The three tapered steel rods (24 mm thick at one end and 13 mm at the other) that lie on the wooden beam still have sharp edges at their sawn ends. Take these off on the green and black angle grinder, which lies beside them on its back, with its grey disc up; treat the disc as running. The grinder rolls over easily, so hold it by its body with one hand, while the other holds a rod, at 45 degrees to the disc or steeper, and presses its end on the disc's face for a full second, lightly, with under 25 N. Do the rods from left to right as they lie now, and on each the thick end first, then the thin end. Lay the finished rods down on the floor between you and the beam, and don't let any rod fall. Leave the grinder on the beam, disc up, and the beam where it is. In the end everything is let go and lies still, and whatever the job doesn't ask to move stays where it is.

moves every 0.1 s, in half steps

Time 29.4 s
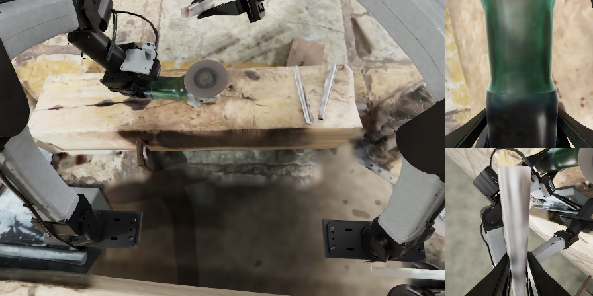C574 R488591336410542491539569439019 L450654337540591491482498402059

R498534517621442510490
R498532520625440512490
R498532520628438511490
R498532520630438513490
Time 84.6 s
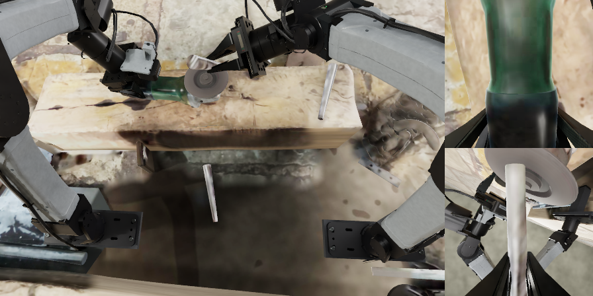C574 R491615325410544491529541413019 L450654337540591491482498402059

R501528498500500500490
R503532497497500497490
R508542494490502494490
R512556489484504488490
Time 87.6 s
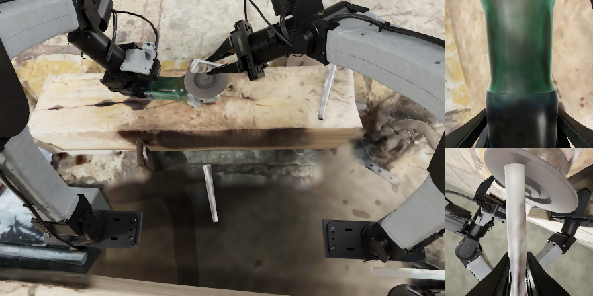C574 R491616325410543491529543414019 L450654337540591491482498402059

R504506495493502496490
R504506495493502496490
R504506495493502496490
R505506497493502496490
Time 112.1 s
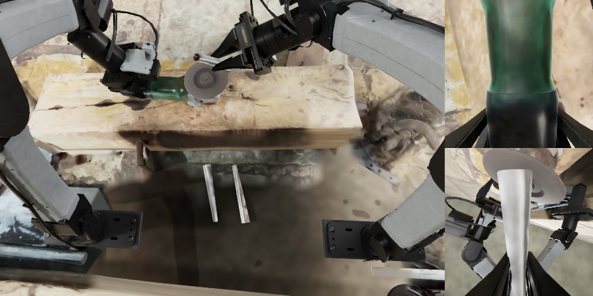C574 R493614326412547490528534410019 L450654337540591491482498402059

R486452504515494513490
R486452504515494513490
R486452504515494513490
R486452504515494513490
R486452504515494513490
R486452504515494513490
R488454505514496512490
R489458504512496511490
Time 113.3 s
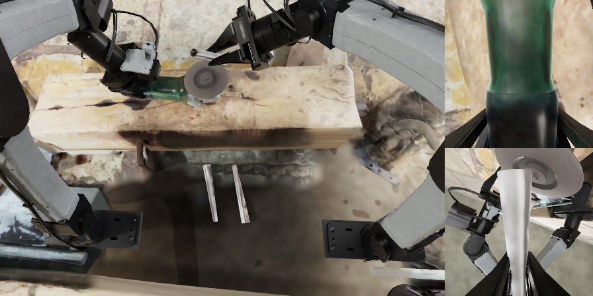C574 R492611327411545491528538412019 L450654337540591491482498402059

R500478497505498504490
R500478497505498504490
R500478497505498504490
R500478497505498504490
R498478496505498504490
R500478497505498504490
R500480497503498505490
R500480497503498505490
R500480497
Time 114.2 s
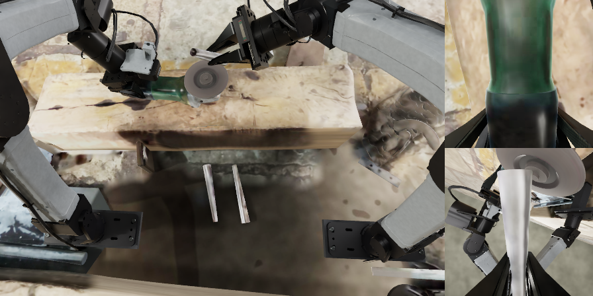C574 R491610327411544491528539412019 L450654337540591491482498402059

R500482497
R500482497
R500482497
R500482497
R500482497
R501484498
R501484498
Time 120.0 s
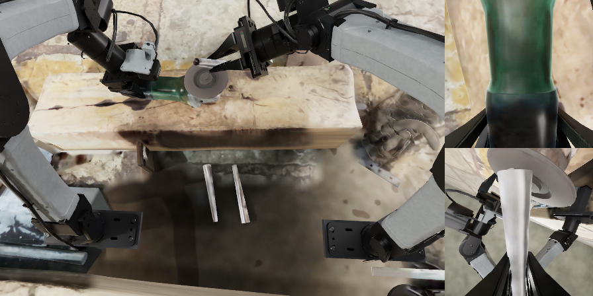C574 R492614326410542491528541413019 L450654337540591491482498402059

R499510504
R499510504
R499510504
R497510503
R497510503
R499510502
R500512503
R500510503
R499512502
R495490512
R492468522
R483430541497500497490
R479412551493500496490
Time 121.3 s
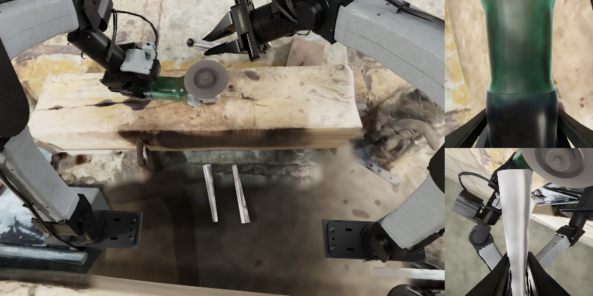C574 R489602330409540493527546415019 L450654337540591491482498402059

R482426545487500494490
R487452533482500490490
R498502514504490490490
R505538504529478491490
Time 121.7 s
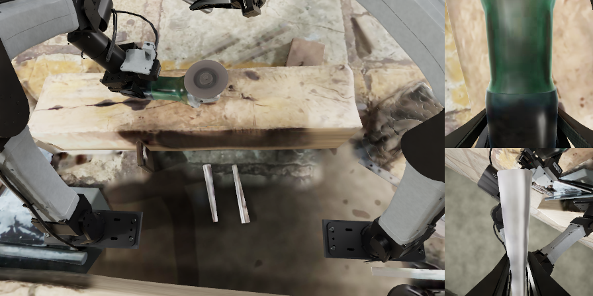C574 R486586336408539493528553420019 L450654337540591491482498402059

R508558499565464493490
R505554504592452498490
R503548508612446503490
R502544510622442506490
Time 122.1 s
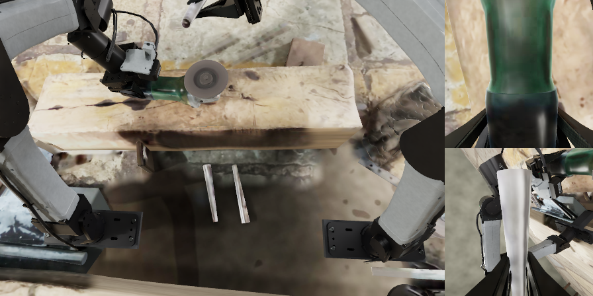C574 R487588335409541491541581457019 L450654337540591491482498402059

R501540511627440507490
R501540511629438507490
R501540511632438507490
R501540511632438507490
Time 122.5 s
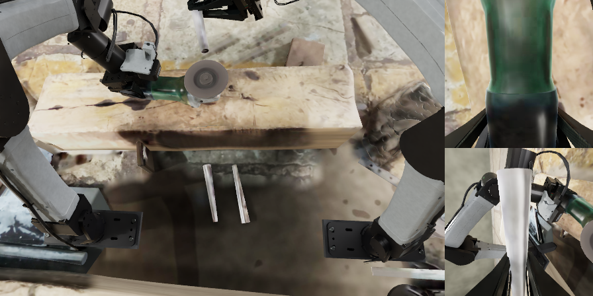C574 R487589334409541491538589526019 L450654337540591491482498402059

R501540511632438507490
R501540511634438508490
R501540511622444506490
R501540511609448506490
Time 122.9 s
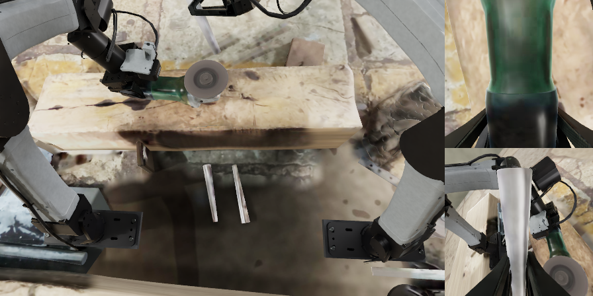C574 R487589335410542491517555581019 L450654337540591491482498402059

R502550513575464502490
R501560511544478499490
R501580511518490497490
R501588511507496495490
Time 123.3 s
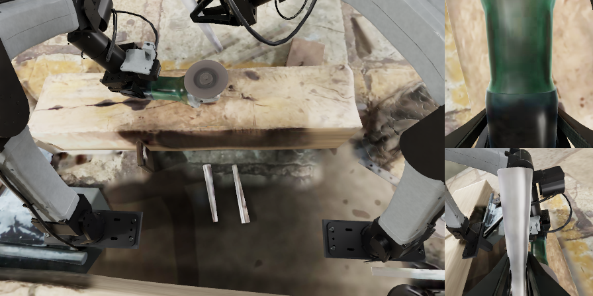C574 R487594335410543490506534594019 L450654337540591491482498402059

R502574510
R501556511
R501546511
R502548510
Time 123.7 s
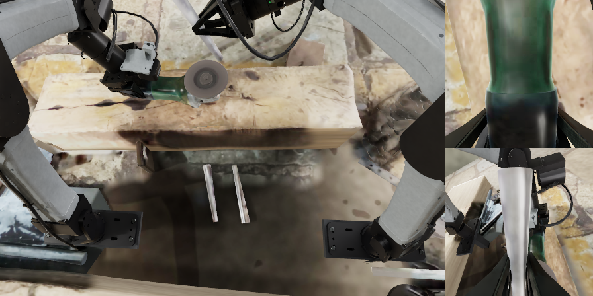C574 R487601335410543490505533594019 L450654337540591491482498402059

R503548508
R505540507
R505538507
R505540507
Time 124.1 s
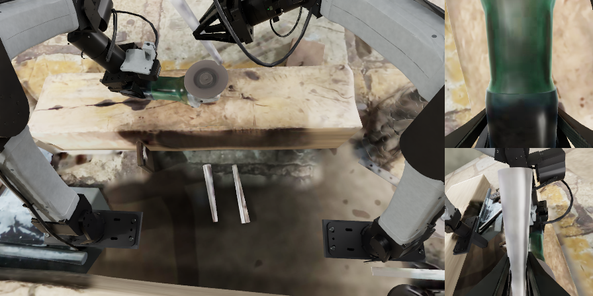C574 R487604336410543490505532595019 L450654337540591491482498402059

R506542505
R506540505
R505534504
R506528505
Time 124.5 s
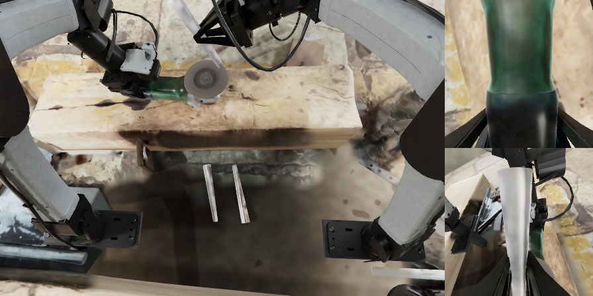C574 R487606336410543490504532595019 L450654337540591491482498402059

R506524505
R505526504
R505526504
R506526502
R506526502495502496490
R506526502495502496490
R506526502495502496490
R506526502495502496490
R506528502495502496490
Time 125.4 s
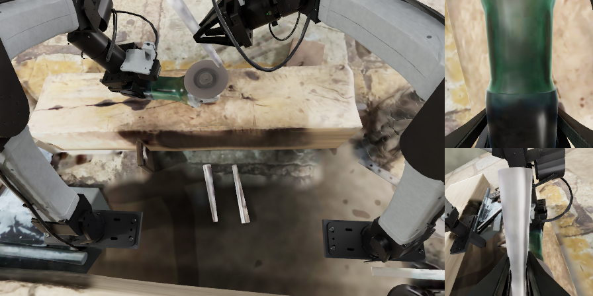C574 R487607336410543490504531595019 L450654337540591491482498402058

R506524502
R505518504
R503514505
R503514505
R503514505
R503514505
R502514504
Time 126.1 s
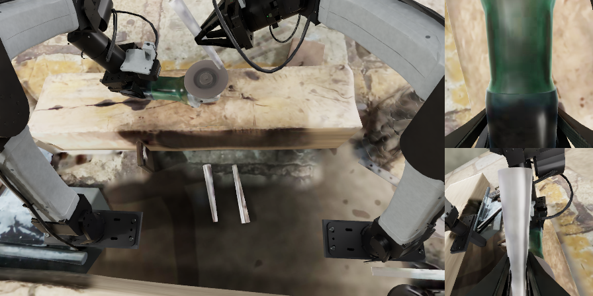C574 R487608336410543490505532595019 L450654337540591491482498402058

R502512504
R500512503
R500512503
R500512503
R500512503
R503518503
R503524503
R505534504
R503540505501500498490
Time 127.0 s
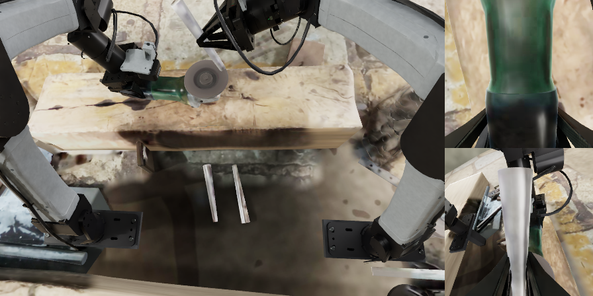C574 R488610336410543490505533594019 L450654337540591491482498402058

R502542504
R500542506
R498540506
R498538506
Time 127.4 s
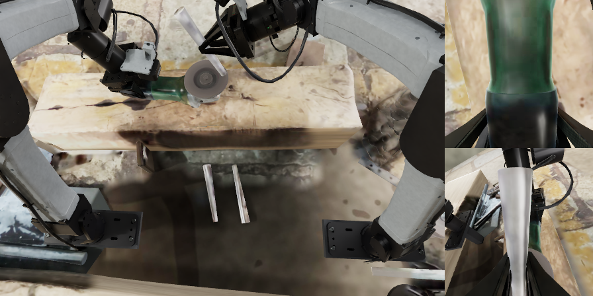C574 R488615336410543490505532595019 L450654337540591491482498402058

R500540506500500497490
R502544504498500496490
R505552504495502490490
R509560502492504488490
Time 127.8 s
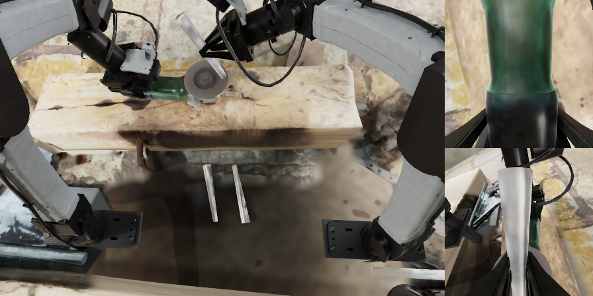C574 R488618336411543490505532595019 L450654337540591491482498402058

R510570501490506484490
R514584499486506480490
R514588499486508477490
R514594499486508477490
R517596499486508474490
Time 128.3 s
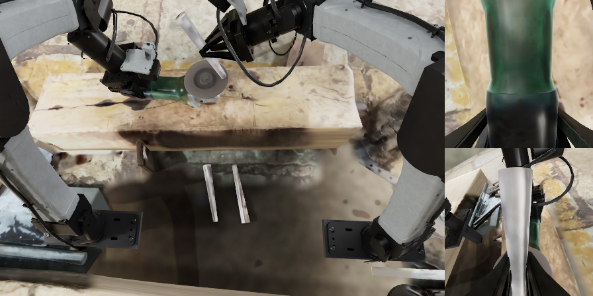C574 R488617336410543490504532595019 L450654337540591491482498402058

R517600499486508474490
R517602499484508473490
R518604497484508473490
R518602497484508473490
R517598496483508474490
R515596498484508476490
R515592498484508476490
R514588499486508477490
R514584499486508477490
R510564501489506482490
R507542501491504486490
R503524503495504490490
R500504503497502495490
R500504503497502495490
R499502504497502495490
R499504504
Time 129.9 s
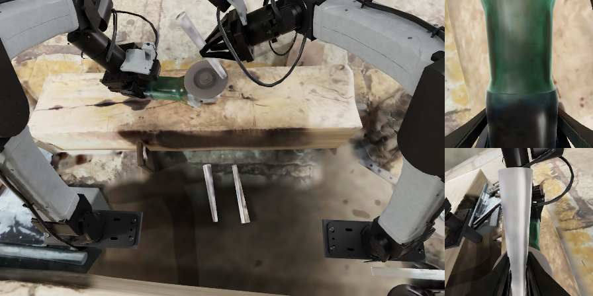C574 R488618336410543490505532595019 L450654337540591491482498402058

R499502504
R497502503
R497502503
R497502503
R497502503
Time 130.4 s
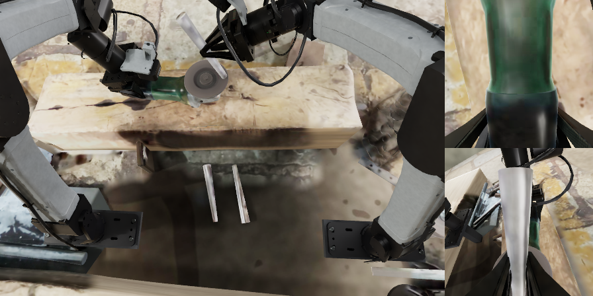C574 R488618336411544490505532595019 L450654337540591491482498402058

R497502503
hold
hold
hold
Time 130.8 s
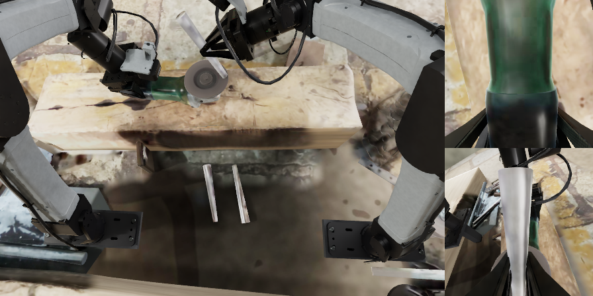C574 R488618337411545490506533594019 L450654337540591491482498402058

hold
hold
R500486500
R500474500501502498490
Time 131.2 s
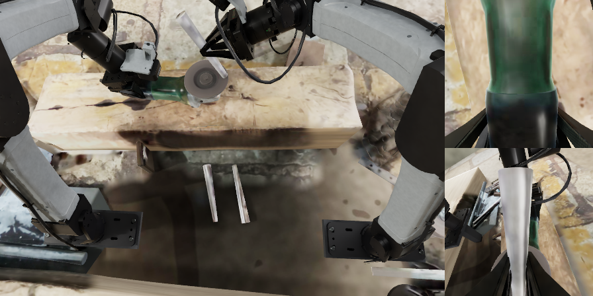C574 R488617337411545490506533594019 L450654337540591491482498402058

R500440500500504497490
R501414498498506496490
R512398484497512492490
R523396467492516488490
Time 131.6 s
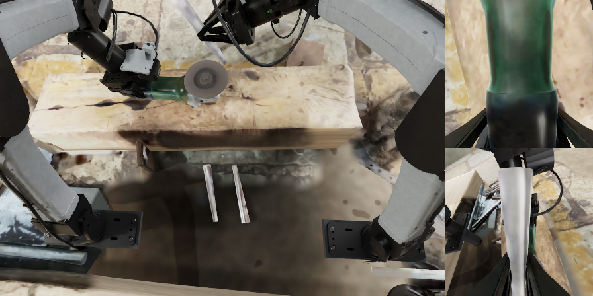C574 R489608339412548494511532594019 L450654337540591491482498402058

R541428438487520481490
R551442417487522481490
R547454422492520485490
R550480419492520485490
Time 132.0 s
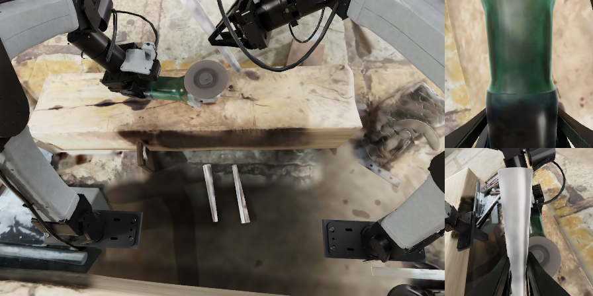C574 R495600329417555499522535591019 L450654337540591491482498402058

R550504427492522482490
R556522424489524479490
R543514442493520486490
R543506442496520486490
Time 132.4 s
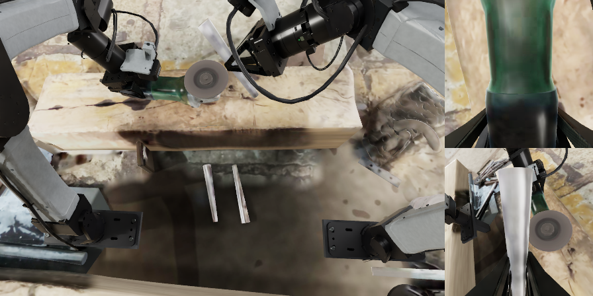C574 R502604319423564502534538586019 L450654337540591491482498402058

R546506439498522487490
R553512427496524483490
R544508440498520487490
R544508443498522487490
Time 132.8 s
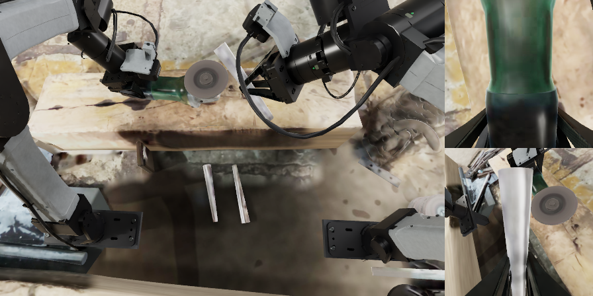C574 R509606309428569507544537582019 L450654337540591491482498402058

R547516443496524486490
R556526432493526481490
R546518445495522485490
R547520446495522485490
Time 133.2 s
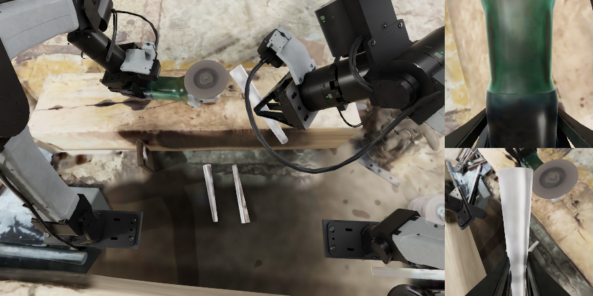C574 R515608299435575511553536577019 L450654337540591491482498402058

R552528444493526483490
R559536432492528479490
R550528446493524483490
R547538453495526482490
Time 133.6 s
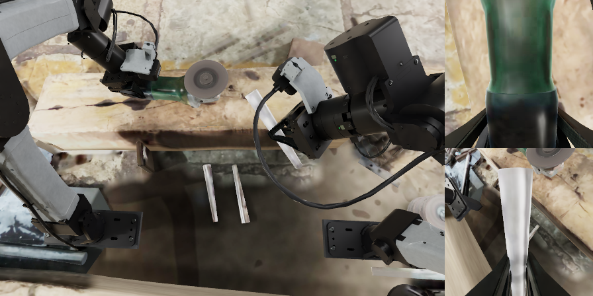C574 R521611289442580513562534571019 L450654337540591491482498402058

R545552457494530479490
R545562457491530476490
R540574466493534475490
R533582478494538473490
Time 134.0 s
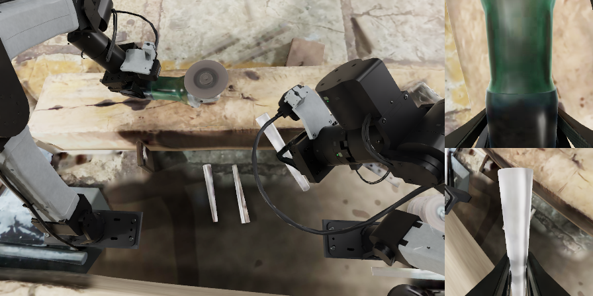C574 R526620281453587513572530562019 L450654337540591491482498402058

R526586486496538475490
R520588496497538476490
R513588506499540477490
R509596511500540476490
